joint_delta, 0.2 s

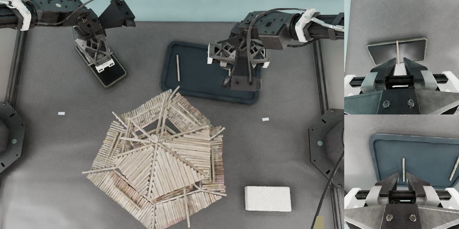R joints -34 16 26 -3 48 -122, 217 -178 32, -1 0 -100, 5 100 0, 18. L joints 41 13 25 0 52 8, 236 194 36, -1 1 -100, -84 -54 0, 18. Camera -149 -18 803, 28 0 -96, 3 -100 0

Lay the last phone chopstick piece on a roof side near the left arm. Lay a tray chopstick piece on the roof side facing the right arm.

R502499495498504499501 L508500495499499503501
